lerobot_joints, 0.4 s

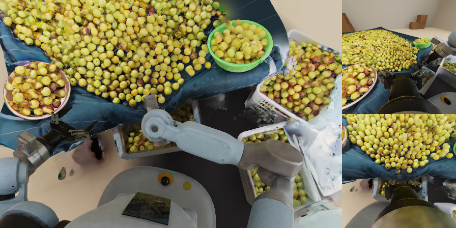R joints -9 73 -55 102 112 -34 75, 388 97 419, 31 18 -93, 49 -87 -1, 39. L joints 108 -77 -72 -137 -16 34 42, 301 316 573, 78 -25 -58, -30 -95 0, 104. Camera 175 -23 1357, 24 5 -97, 21 -98 0
{"right_j1.pos": -9.3, "right_j2.pos": 72.7, "right_j3.pos": -55.5, "right_j4.pos": 101.8, "right_j5.pos": 112.5, "right_j6.pos": -34.1, "right_j7.pos": 75.0, "right_grip.pos": 38, "left_j1.pos": 108.3, "left_j2.pos": -77.4, "left_j3.pos": -71.6, "left_j4.pos": -136.7, "left_j5.pos": -16.1, "left_j6.pos": 34.0, "left_j7.pos": 41.5, "left_grip.pos": 100}

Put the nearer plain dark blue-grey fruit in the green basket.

{"right_j1.pos": -4.3, "right_j2.pos": 74.8, "right_j3.pos": -60.7, "right_j4.pos": 99.3, "right_j5.pos": 115.8, "right_j6.pos": -30.3, "right_j7.pos": 73.1, "right_grip.pos": 38, "left_j1.pos": 108.3, "left_j2.pos": -77.4, "left_j3.pos": -71.6, "left_j4.pos": -136.7, "left_j5.pos": -16.1, "left_j6.pos": 34.0, "left_j7.pos": 41.5, "left_grip.pos": 100}
